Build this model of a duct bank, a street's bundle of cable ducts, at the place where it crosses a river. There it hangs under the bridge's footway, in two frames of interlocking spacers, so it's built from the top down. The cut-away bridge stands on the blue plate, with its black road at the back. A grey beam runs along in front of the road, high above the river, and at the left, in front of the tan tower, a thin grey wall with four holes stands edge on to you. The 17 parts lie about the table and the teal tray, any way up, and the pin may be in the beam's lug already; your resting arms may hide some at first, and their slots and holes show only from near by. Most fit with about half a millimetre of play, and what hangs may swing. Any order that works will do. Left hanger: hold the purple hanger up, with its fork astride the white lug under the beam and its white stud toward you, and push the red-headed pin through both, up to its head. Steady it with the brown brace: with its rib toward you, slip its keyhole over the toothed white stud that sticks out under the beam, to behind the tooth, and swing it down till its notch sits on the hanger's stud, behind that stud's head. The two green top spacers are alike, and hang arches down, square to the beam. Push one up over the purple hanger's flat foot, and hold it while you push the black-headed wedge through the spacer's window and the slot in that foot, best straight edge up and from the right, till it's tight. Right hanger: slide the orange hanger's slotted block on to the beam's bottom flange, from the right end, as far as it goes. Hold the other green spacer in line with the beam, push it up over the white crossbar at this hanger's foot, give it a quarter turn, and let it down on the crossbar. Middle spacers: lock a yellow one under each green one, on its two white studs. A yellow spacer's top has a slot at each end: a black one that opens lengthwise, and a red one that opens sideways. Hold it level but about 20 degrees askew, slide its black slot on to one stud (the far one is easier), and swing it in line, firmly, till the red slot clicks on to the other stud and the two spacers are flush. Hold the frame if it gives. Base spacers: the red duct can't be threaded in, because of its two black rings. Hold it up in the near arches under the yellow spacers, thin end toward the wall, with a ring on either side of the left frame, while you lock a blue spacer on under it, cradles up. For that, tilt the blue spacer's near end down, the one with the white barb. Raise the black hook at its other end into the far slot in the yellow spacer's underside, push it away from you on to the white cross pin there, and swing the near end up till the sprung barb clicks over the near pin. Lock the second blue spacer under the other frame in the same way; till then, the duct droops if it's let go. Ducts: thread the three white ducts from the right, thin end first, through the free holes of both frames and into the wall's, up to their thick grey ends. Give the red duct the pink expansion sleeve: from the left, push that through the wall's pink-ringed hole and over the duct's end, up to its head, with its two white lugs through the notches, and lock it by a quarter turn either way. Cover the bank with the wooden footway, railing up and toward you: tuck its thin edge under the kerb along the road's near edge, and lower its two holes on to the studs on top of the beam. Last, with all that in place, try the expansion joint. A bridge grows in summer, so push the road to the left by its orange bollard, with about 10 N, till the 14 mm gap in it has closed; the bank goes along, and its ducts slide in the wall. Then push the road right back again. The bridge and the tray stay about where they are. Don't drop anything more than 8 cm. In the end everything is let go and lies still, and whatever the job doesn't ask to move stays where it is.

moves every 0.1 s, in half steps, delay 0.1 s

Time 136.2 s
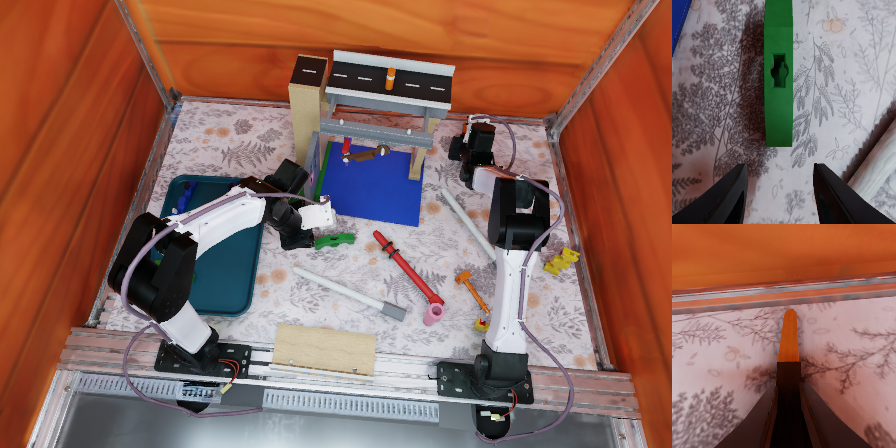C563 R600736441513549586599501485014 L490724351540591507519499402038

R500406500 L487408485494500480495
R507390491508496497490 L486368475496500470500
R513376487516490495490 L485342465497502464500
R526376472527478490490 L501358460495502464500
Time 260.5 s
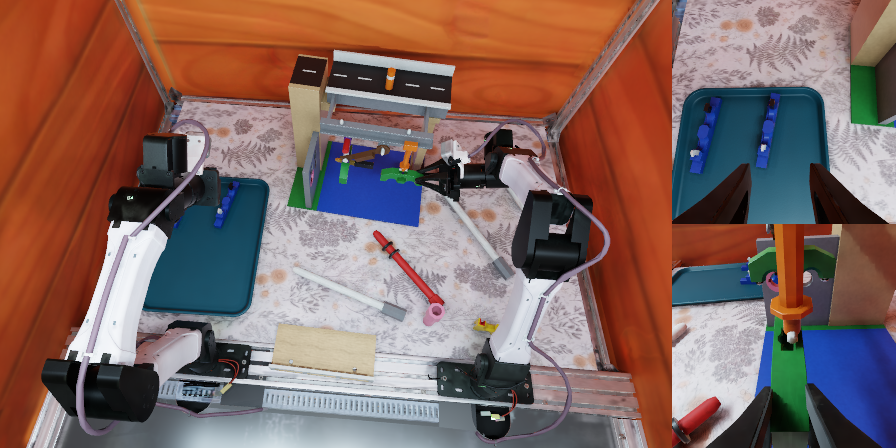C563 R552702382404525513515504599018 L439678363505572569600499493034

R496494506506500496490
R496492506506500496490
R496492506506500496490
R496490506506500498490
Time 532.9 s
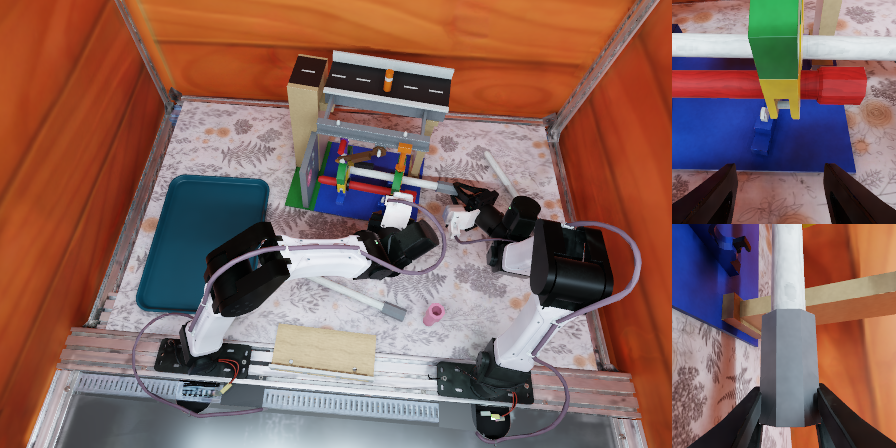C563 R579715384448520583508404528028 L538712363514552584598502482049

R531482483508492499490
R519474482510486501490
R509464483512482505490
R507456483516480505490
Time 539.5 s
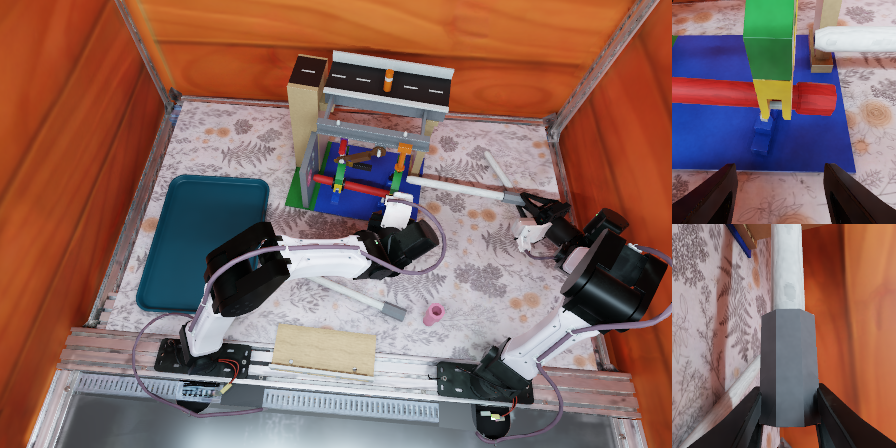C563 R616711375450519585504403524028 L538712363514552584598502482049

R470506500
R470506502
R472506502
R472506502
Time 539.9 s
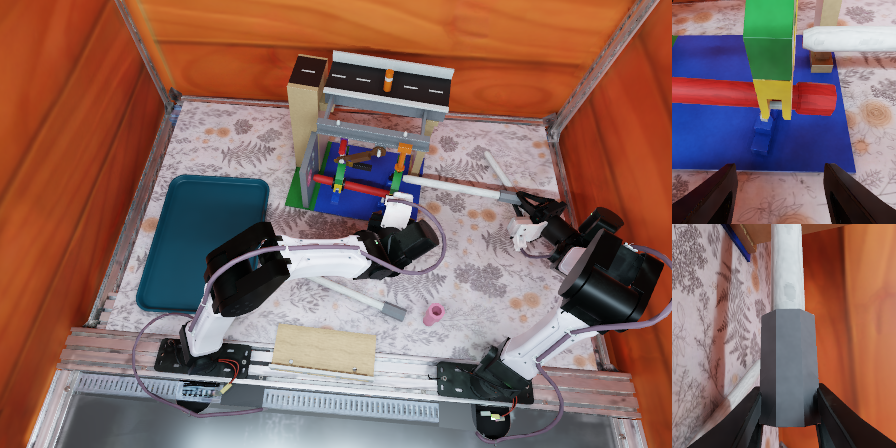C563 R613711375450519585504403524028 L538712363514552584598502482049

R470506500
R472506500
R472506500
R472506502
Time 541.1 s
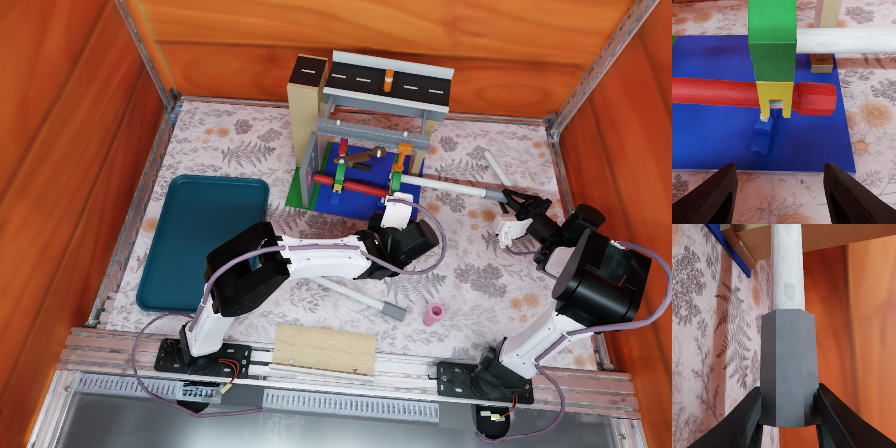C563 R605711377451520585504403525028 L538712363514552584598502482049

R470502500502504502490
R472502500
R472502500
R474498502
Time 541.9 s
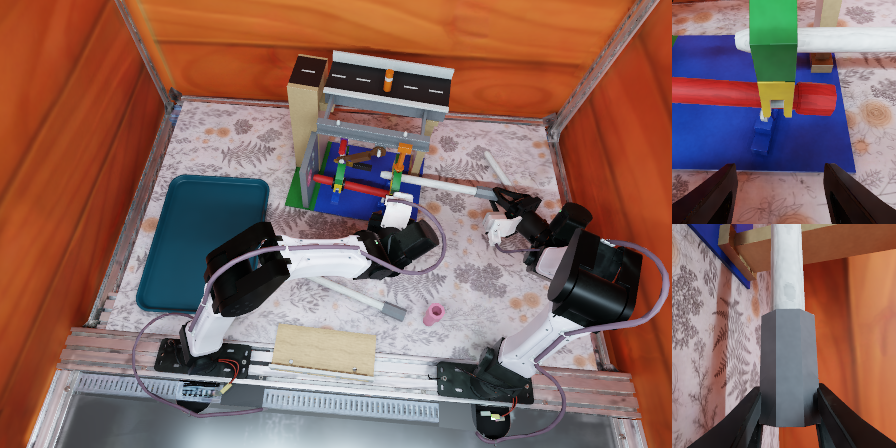C563 R600711378451520585504403525028 L538712363514552584598502482049

R472498500
R476498500
R476498500
R476498500
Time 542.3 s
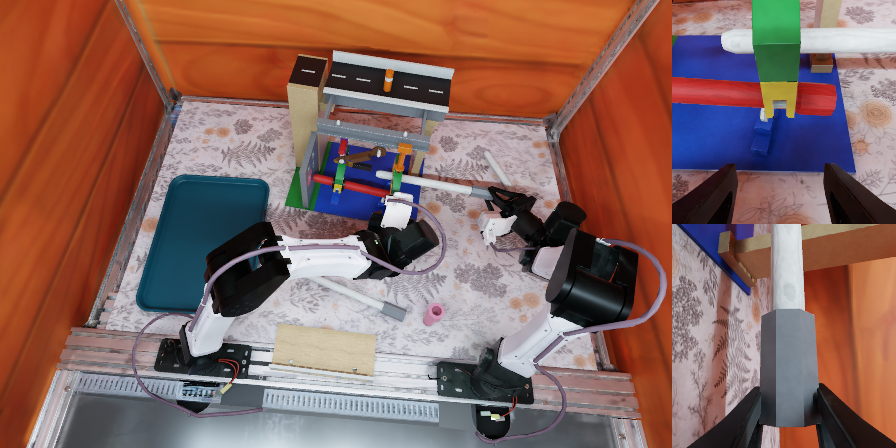C563 R597711379451520585504403525028 L538712363514552584598502482049

R472500500504502504490
R474498500
R474498500
R474500498
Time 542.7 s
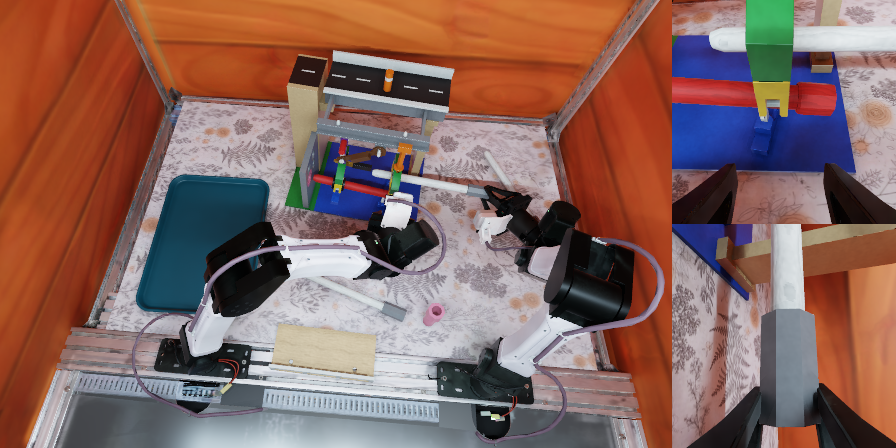C563 R595711379451519585504403524028 L538712363514552584598502482049

R472500498
R472500498
R472498500
R472498500
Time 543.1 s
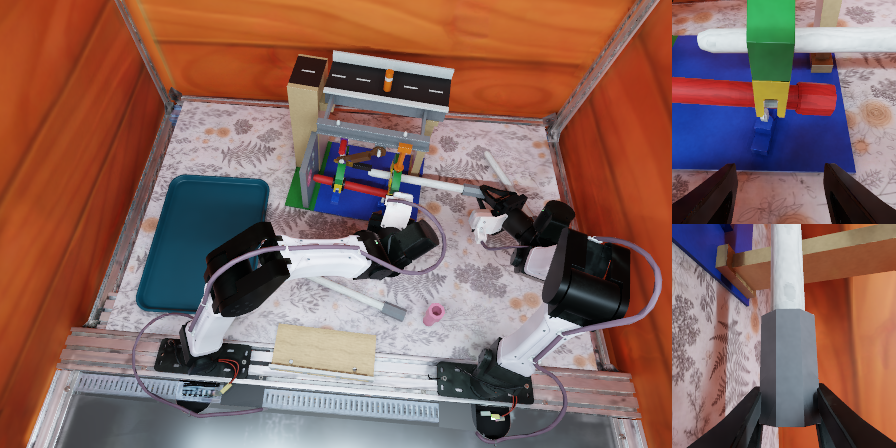C563 R592711380451519585504403525028 L538712363514552584598502482049

R472498500
R474496498
R474496498
R474496498504504504490
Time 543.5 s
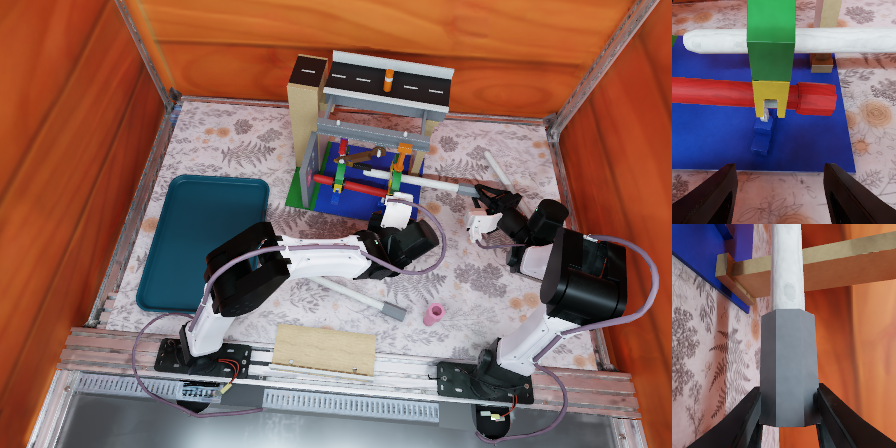C563 R589711380451520585504403525028 L538712363514552584598502482049

R474494500504504504490
R476494498504504504490
R478494500504504502490
R476492500506504502490
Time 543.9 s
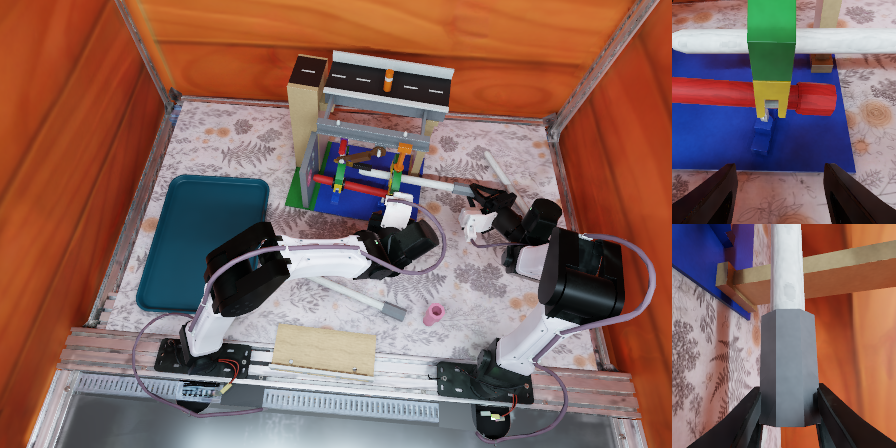C563 R587712381451520585505403526028 L538712363514552584598502482049

R474492500506504502490
R476492498506504502490
R478496498504504504490
R480498498504504504490
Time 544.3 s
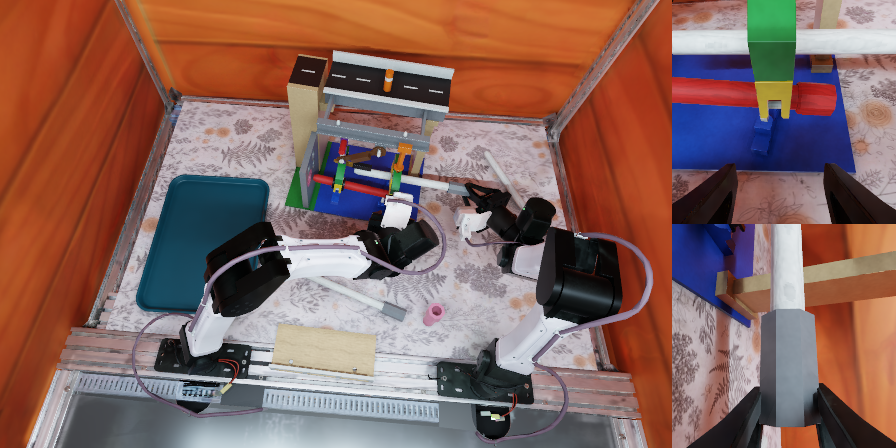C563 R584712381450520584505403526028 L538712363514552584598502482049

R480502498
R478504498502504504490
R480506498
R478506498
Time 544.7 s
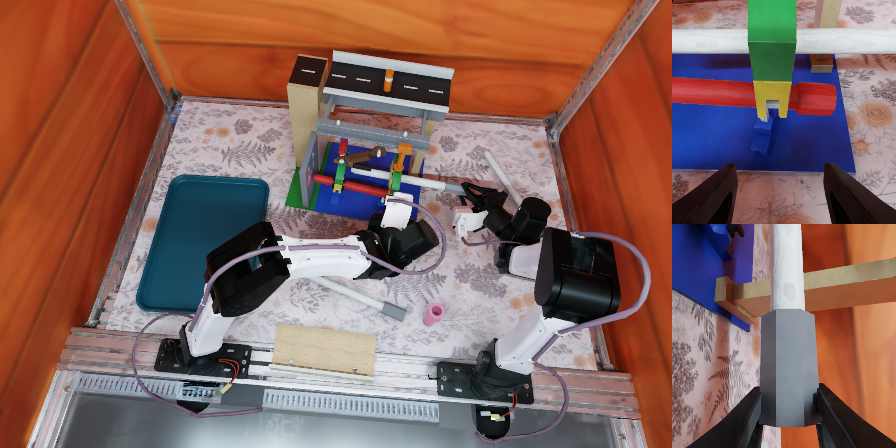C563 R582712382451520585505403526028 L538712363514552584598502482049

R478504500
R476504500
R478506498
R478504498
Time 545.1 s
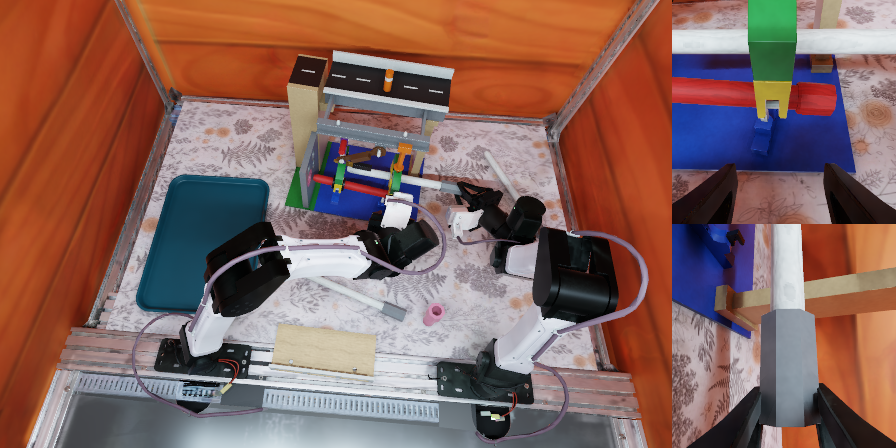C563 R579712382451520585505404526028 L538712363514552584598502482049

R478504500
R476504500
R478504500
R480500502504504504490
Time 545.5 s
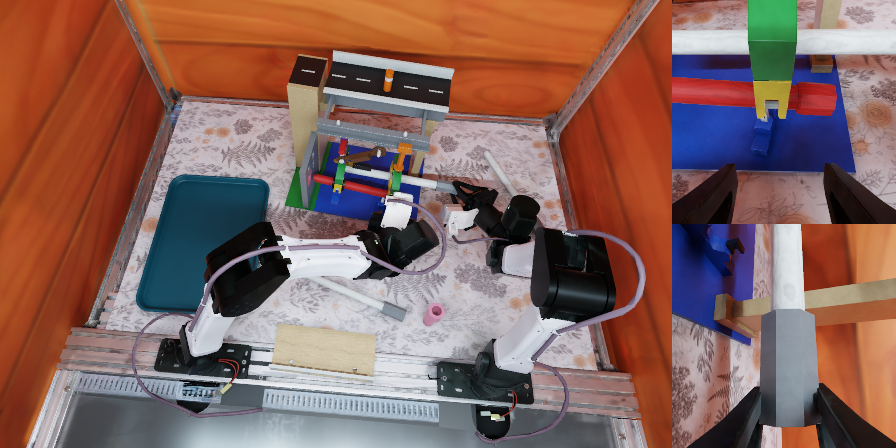C563 R576712383450521584505404526028 L538712363514552584598502482049

R482498503506504504490
R482494505506504504490
R483492507508504503490
R481488510508504503490
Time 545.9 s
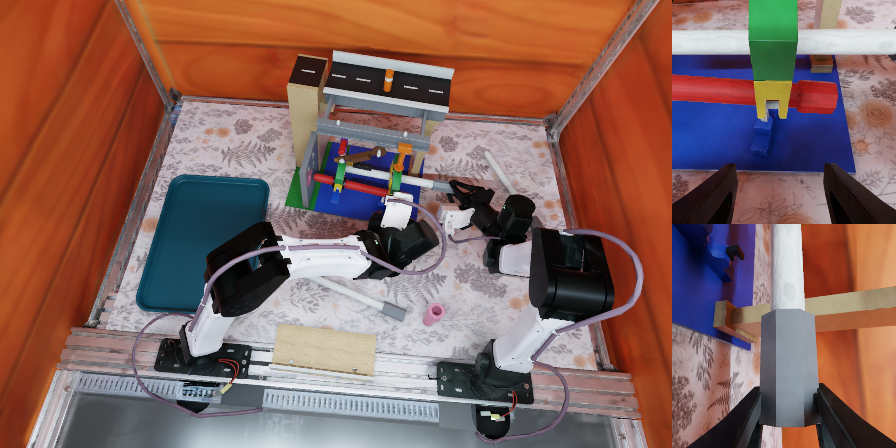C563 R575712383451521584505404526028 L538712363514552584598502482049

R479488510508504503490
R479488512508504503490
R479488512508504503490
R479488512510504503490
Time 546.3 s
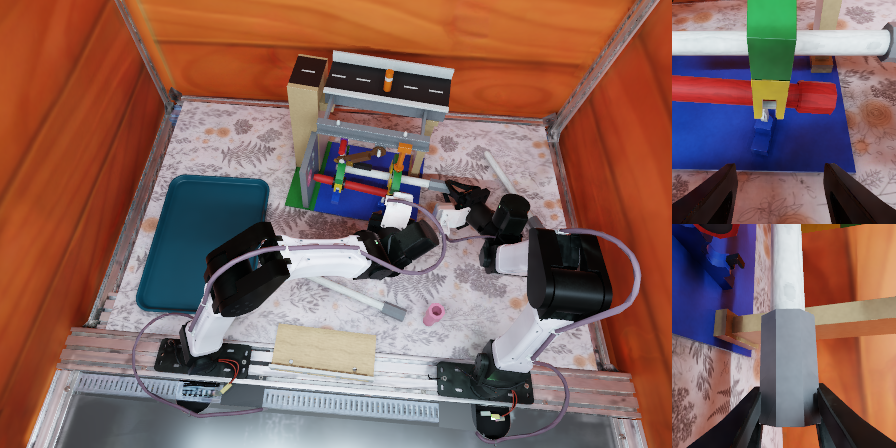C563 R572712384451521584505404527028 L538712363514552584598502482049

R475488512510502503490
R469488513510502503490
R500500500500500500490
R500500500
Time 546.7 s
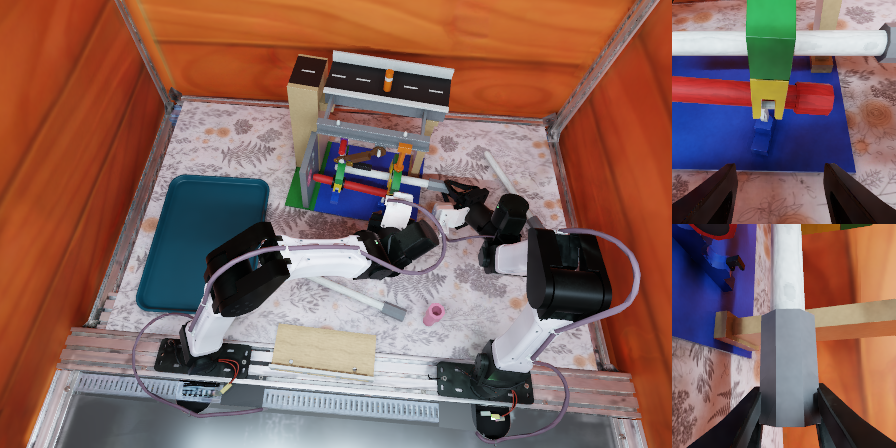C563 R572712384451521584505404527028 L538712363514552584598502482049

hold
R496500502
R494500502
R496500502
R504500500
R510502497502500500490
R514504495
R514502495504498502490
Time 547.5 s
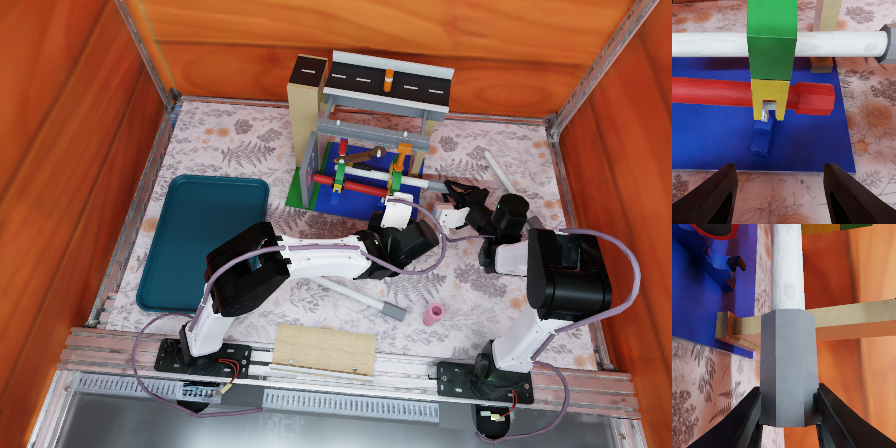C563 R572712384451521584505404527028 L538712363514552584598502482049

R518502495506496502490
R516500495506496502490
R508500495506496502490
R500500496506496502490
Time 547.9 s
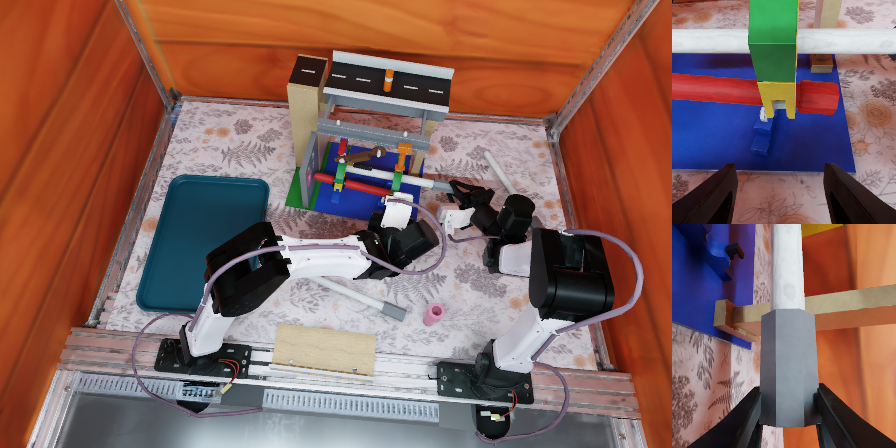C563 R575712383451521585505404527028 L538712363514552584598502482049

R498500496504496502490
R498500496504496502490
R498500498504496502490
R498500498504496502490
R498500498504496502490
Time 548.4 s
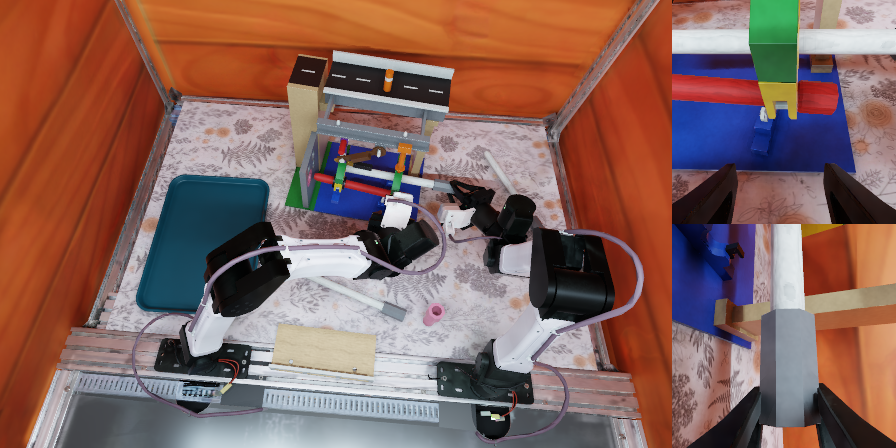C563 R575712383451521585505404527028 L538712363514552584598502482049

hold
hold
hold
R498498498
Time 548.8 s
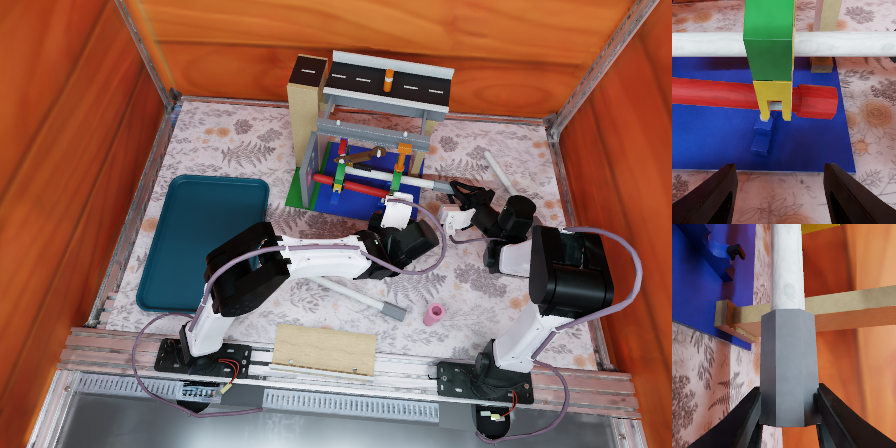C563 R575712383450520584505404526028 L538712363514552584598502482049

R498498498
R498498496
R498498496
R498498496
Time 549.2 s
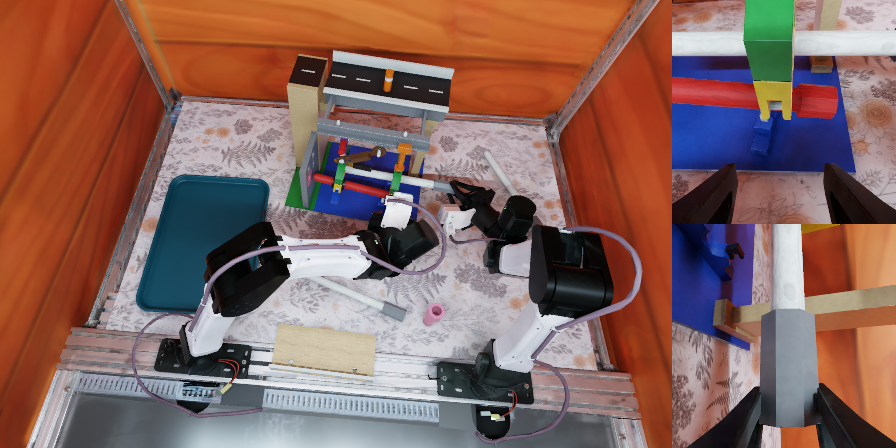C563 R575712383450519584505403525028 L538712363514552584598502482049

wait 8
R498496506502502500490
R499496512502504498490
R497496518502506498490
R500496520504508498490
R496494522502508498490
R490496523502508498490
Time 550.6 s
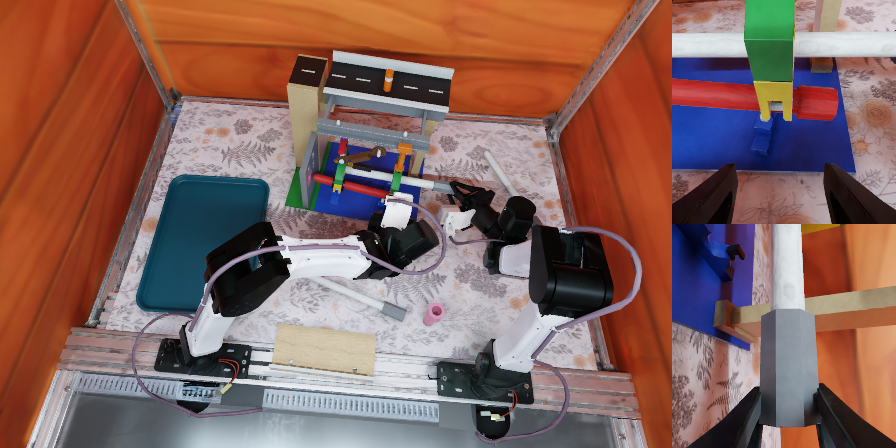C563 R575712383450519585505403525028 L538712363514552584598502482049

R484496521500508500490
R488496521502508500490
R488496523502508500490
R488496523502508500490
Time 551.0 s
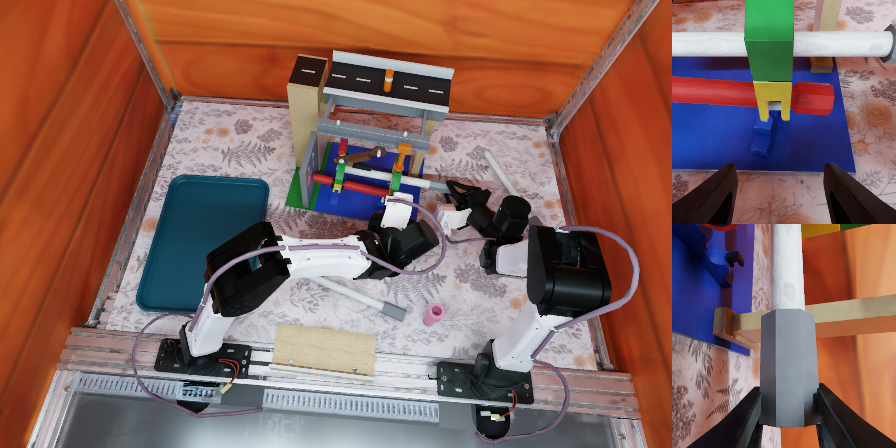C563 R573712384450519585505403525028 L538712363514552584598502482049

R484496523502508500490
R486494523502508500490
R484494523504508498490
R500500500500500500490
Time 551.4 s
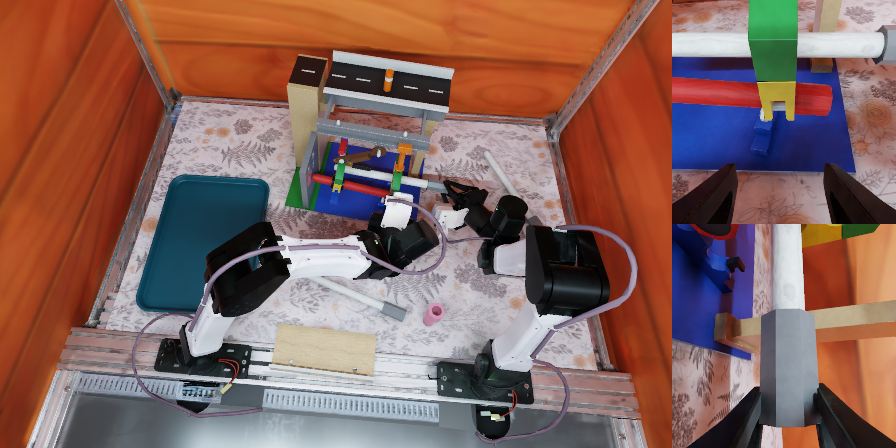C563 R572712384450519584506404526028 L538712363514552584598502482049

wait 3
R496500502
R502506500498500500490
R506512496496498498490
R506510496
R508510495
R514510497496500498490
R518510499
R518508499498502498490
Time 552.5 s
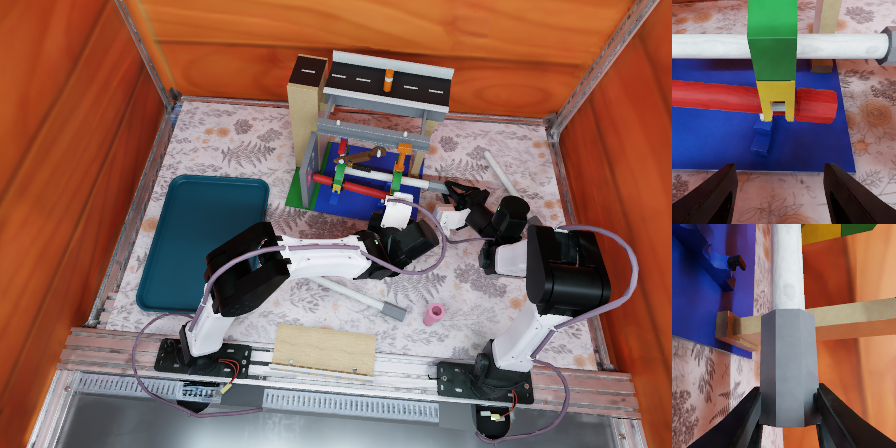C563 R573713383450519584506404526028 L538712363514552584598502482049

R518508501
R514508501
R510508499
R506508500
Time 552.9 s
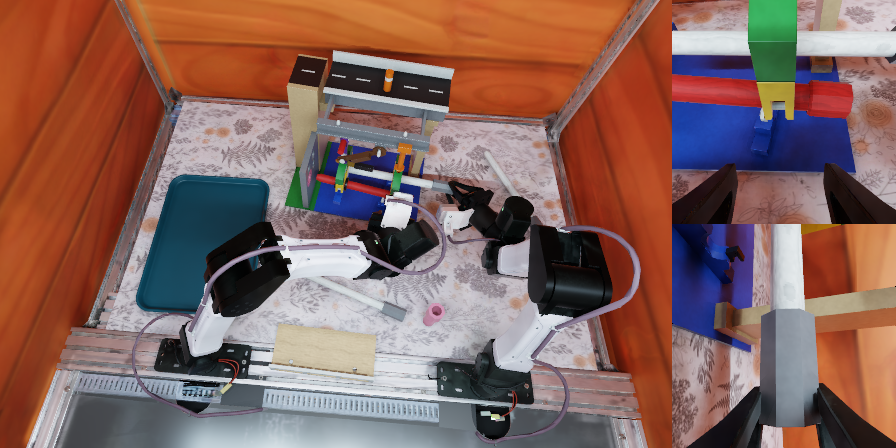C563 R575712383450519585506404526028 L538712363514552584598502482049

R504508502
R504508502
R504508502
R504508502
R504508502
R504508502
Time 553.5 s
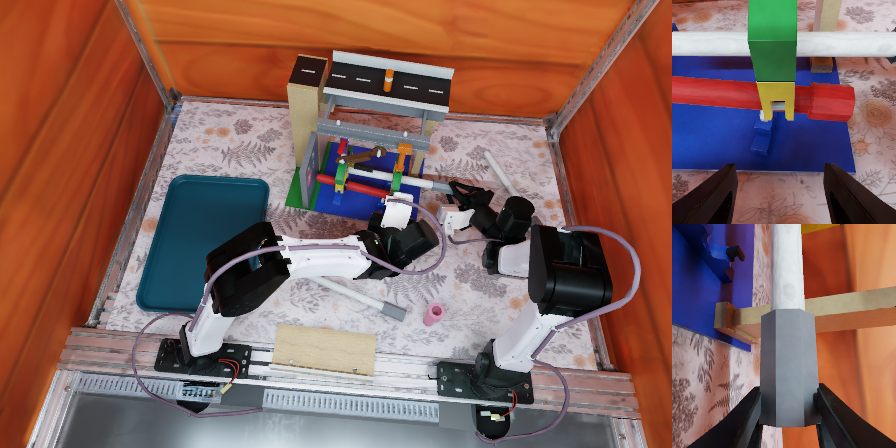C563 R575712383450519585506403525028 L538712363514552584598502482049

R504508502
R502506502
R502506502
R502506504
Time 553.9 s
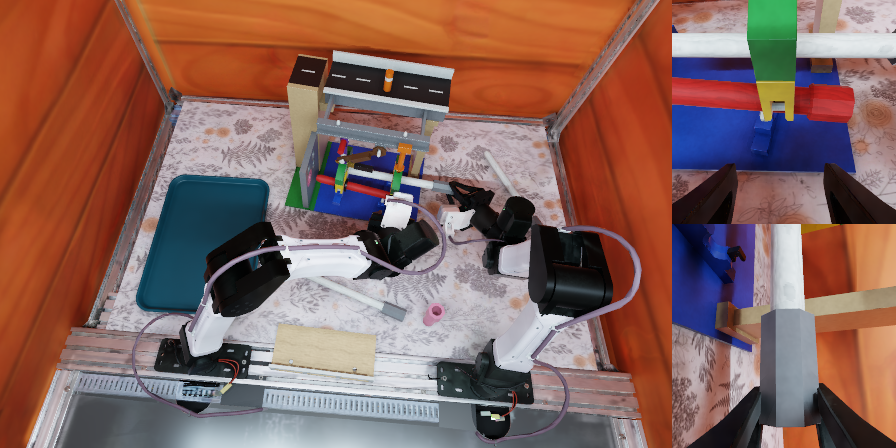C563 R575713383450519584506404526028 L538712363514552584598502482049

R502506504
R502504504
R502504504
R502502502
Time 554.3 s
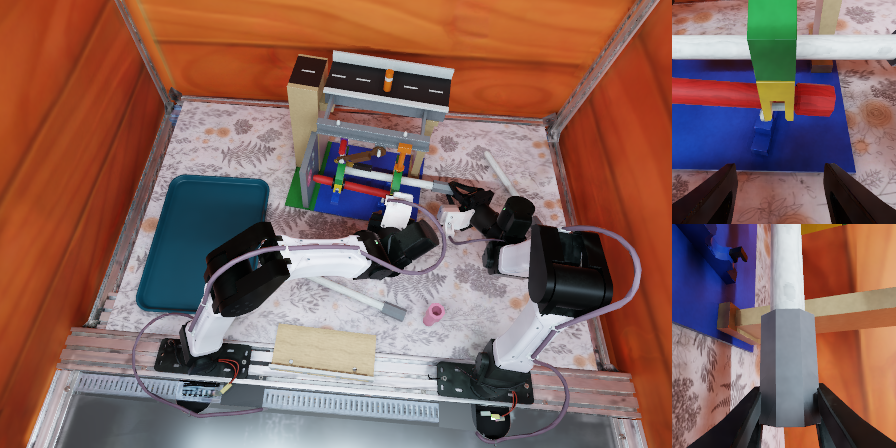C563 R575713383450520584506404526028 L538712363514552584598502482049

R502502502
R502502502
R502502502
R502502502
R502504502
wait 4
R498498502502504500490
R495494506504506500490
R495490510506508500490
R495490510506508500490
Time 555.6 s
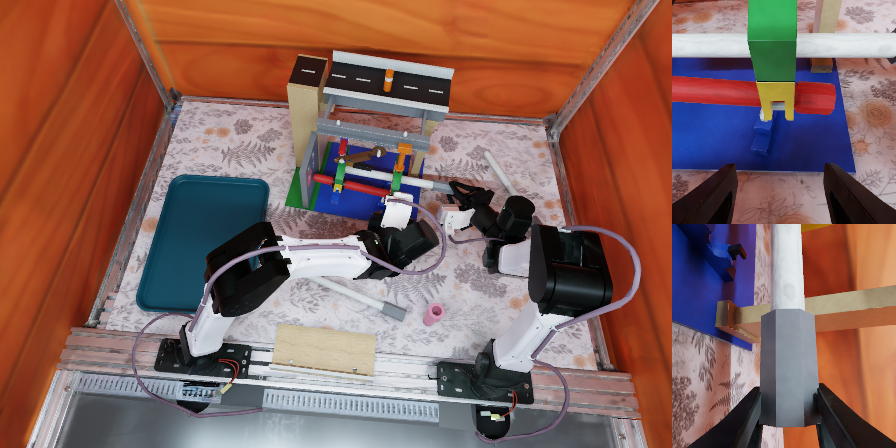C563 R575713384450520584506404526028 L538712363514552584598502482049

R491492511506506500490
R489492511504506500490
R489492511504506500490
R491492511504506500490
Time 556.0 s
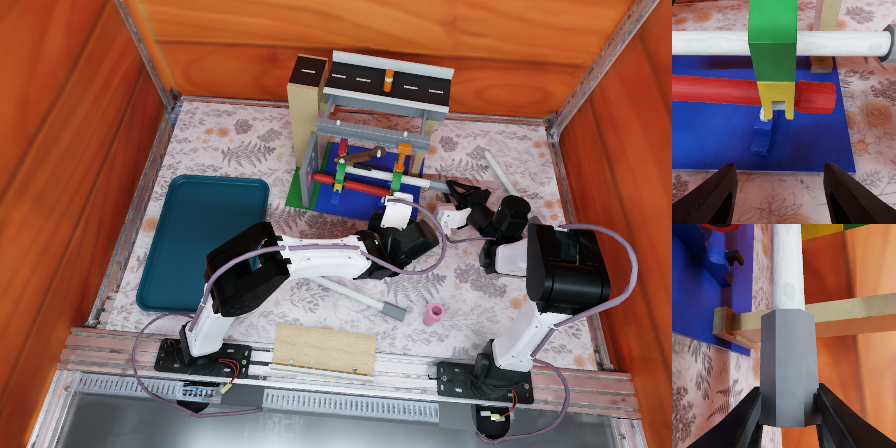C563 R573713384450519585506403525028 L538712363514552584598502482049

R489492511504506500490
R485492511504506500490
R481492512504506500490
R500500500500500500490
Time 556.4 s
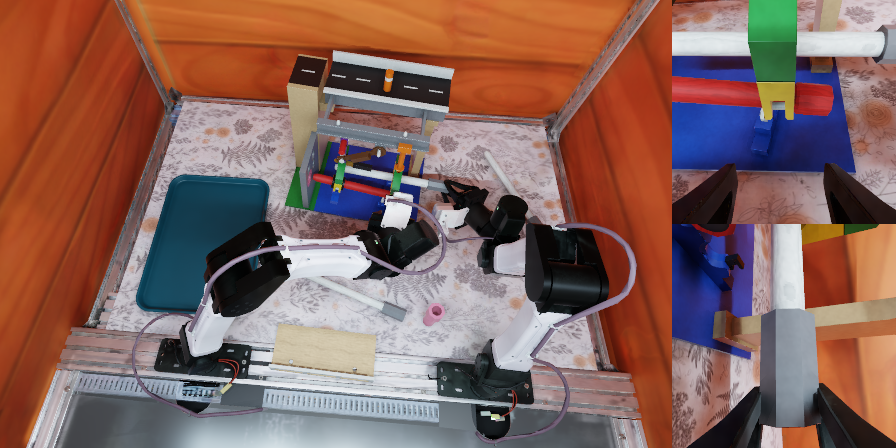C563 R572713384451519585506403525028 L538712363514552584598502482049

R500500500
hold
R496498500
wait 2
R501502492498498500490
R503506486496496500490
R503508484
R505506486
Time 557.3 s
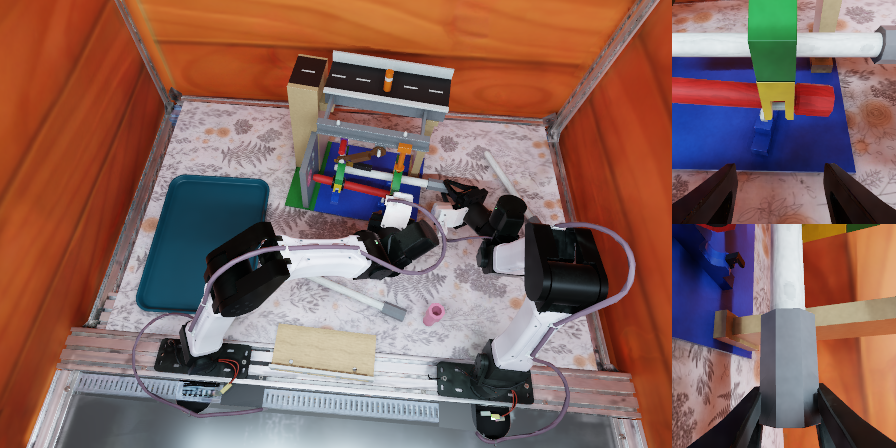C563 R572713385451519585506404526028 L538712363514552584598502482049

R511504487
R515502487498498500490
R515500491
R515498493500498498490
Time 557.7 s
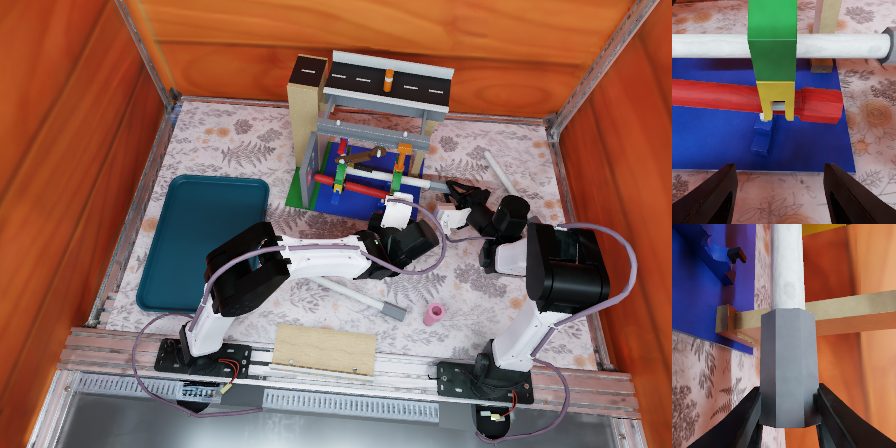C563 R574713384451520585506404526028 L538712363514552584598502482049

R509498493
R507496493
R504496494
R504496494
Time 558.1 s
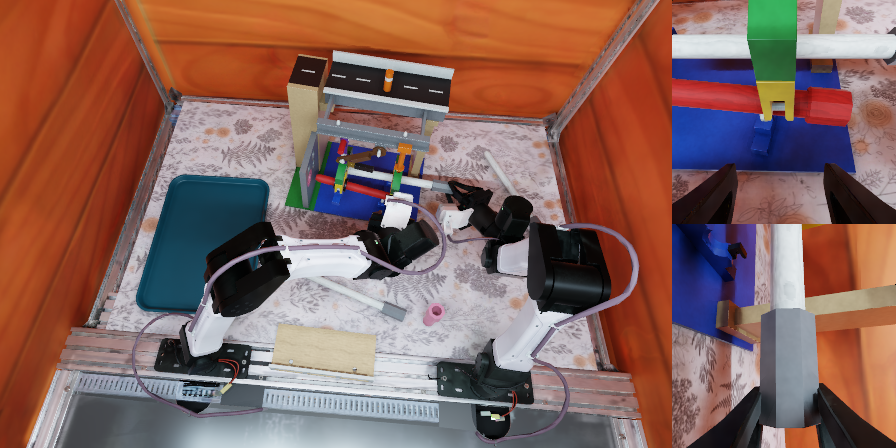C563 R575713384451520585506404526028 L538712363514552584598502482049

R504496496
R504496496
R504496496
R504496496
R502494498
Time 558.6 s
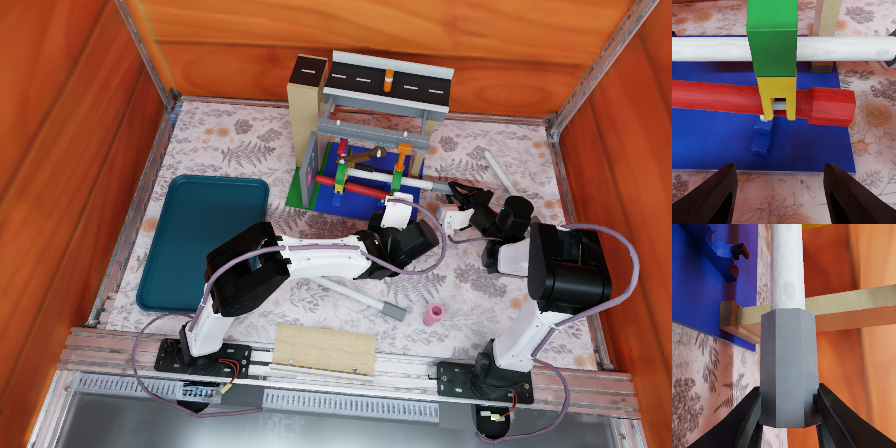C563 R575714384450520584506404527028 L538712363514552584598502482049

R502496498
hold
hold
hold
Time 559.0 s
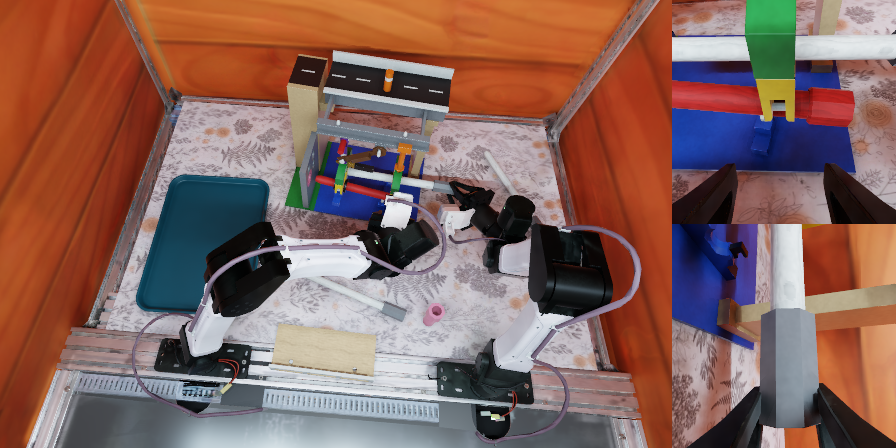C563 R575713384450520584505404526028 L538712363514552584598502482049

hold
R504500498
R508500497
R516492501502500500490
R521486506506500500490
R522486504
R522488504
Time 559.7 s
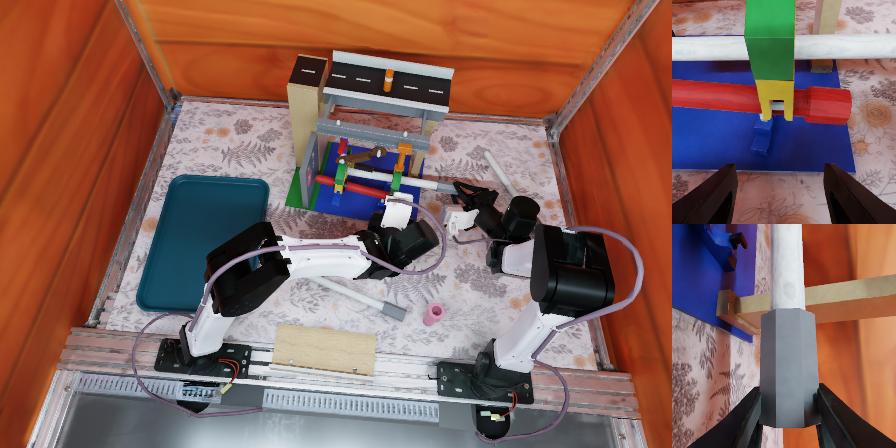C563 R578713383451520585504403526028 L538712363514552584598502482049

R518486503
R516484501504496504490
R520484500504496504490
R524482500504494504490
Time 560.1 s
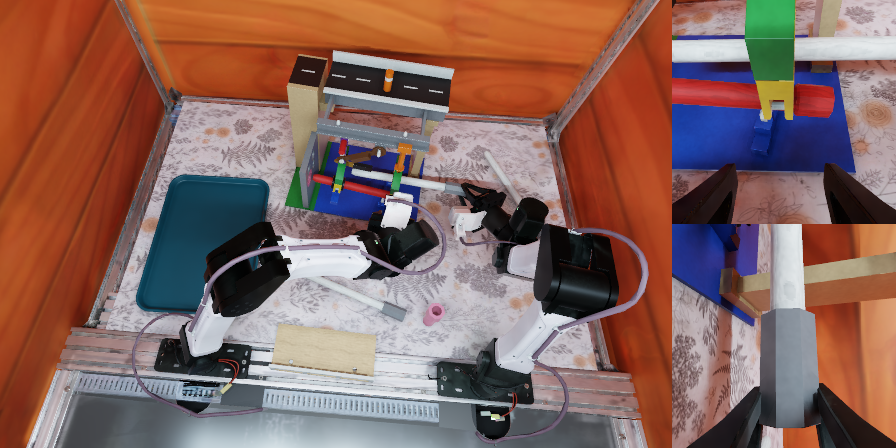C563 R583714383453521586503403526028 L538712363514552584598502482049

R534488497502494506490
R540496495500494506490
R546498492500494506490
R546500492498492506490
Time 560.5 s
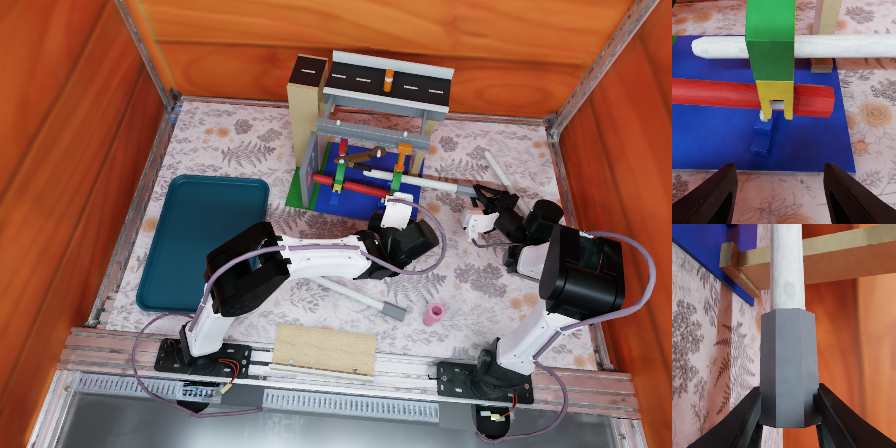C563 R590714382454521586503403525028 L538712363514552584598502482049

R545500490498490506490
R543502490498490506490
R541506489497490508490
R541508489497490508490
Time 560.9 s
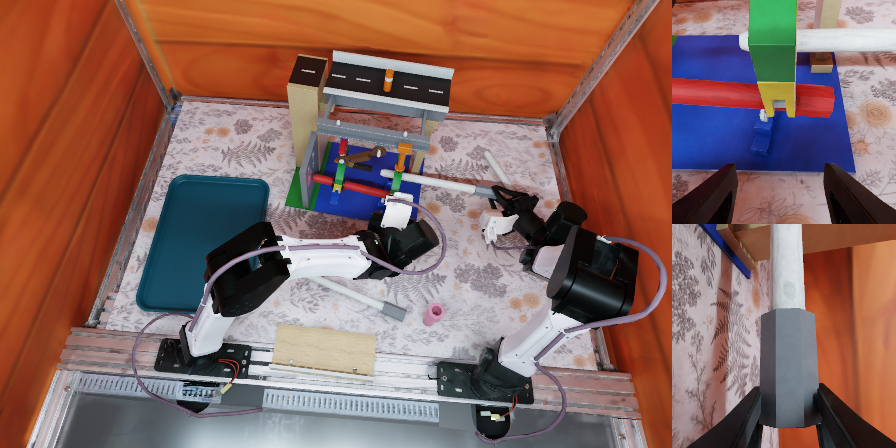C563 R602712380455520587502403524028 L538712363514552584598502482049

R541512489495490510490
R541514487495490510490
R539514485495490510490
R531516485495490510490
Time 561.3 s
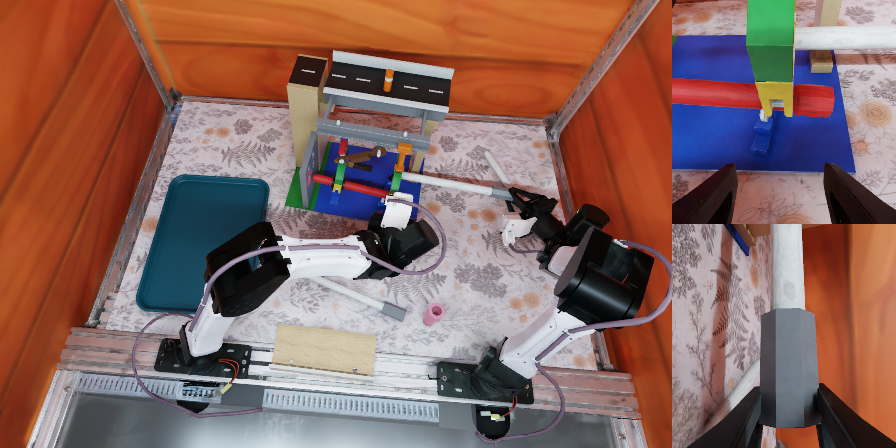C563 R611711378455520587502403523028 L538712363514552584598502482049

R519516488493490511490
R513518491493490511490
R507518491493490513490
R507516493493490513490
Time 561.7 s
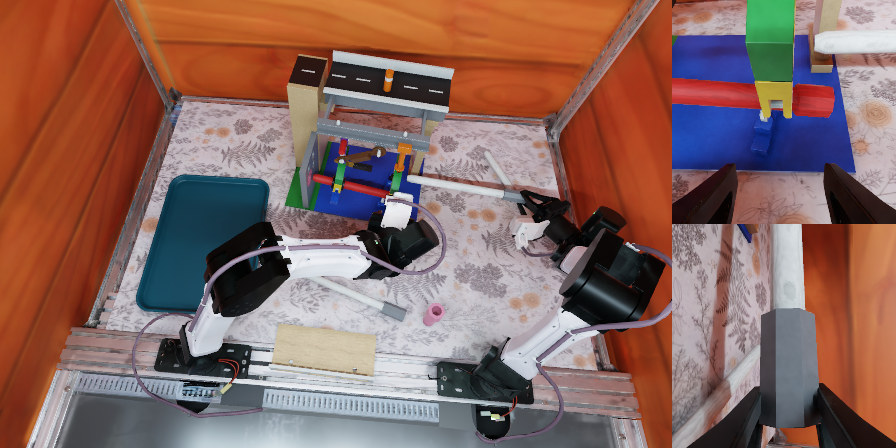C563 R617711376455520587501403523028 L538712363514552584598502482049

R507518493493492513490
R506516496495492512490
R500516496495492512490
R500516494495492512490
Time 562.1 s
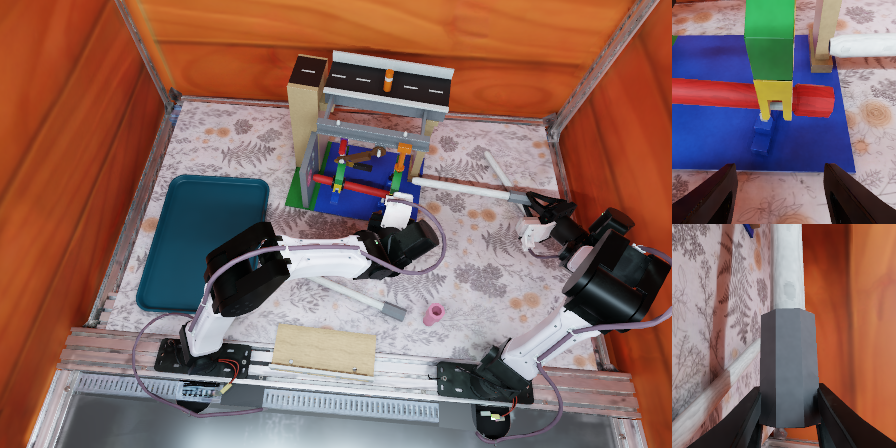C563 R620711375454521586500403524028 L538712363514552584598502482049

R502514494495492512490
R500512496495494512490
R496514498493494513490
R492514501493494515490
